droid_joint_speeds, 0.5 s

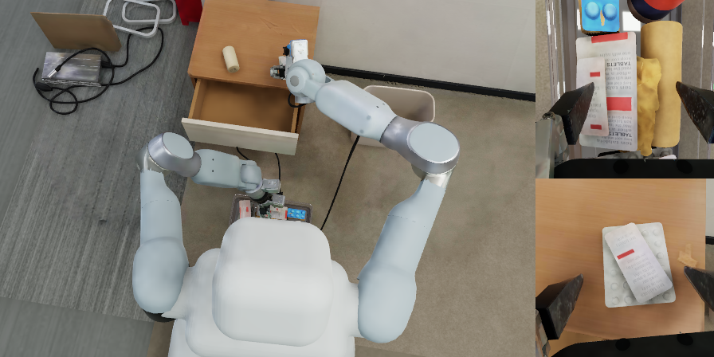R joints 34 71 -76 74 135 -26 47, 716 -4 466, 60 13 -79, 19 -98 -1, 92. L joints -9 -73 106 -74 -63 15 24, 321 5 68, -21 -33 -92, -98 4 21, 74. Camera -5 9 1549, 30 2 -95, 10 -100 1

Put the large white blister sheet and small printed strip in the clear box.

[0.03, 0.01, -0.05, 0.00, 0.03, 0.02, -0.02, 0.08, -0.19, 0.12, -0.02, -0.22, -0.01, 0.08, 0.03, 0.15]
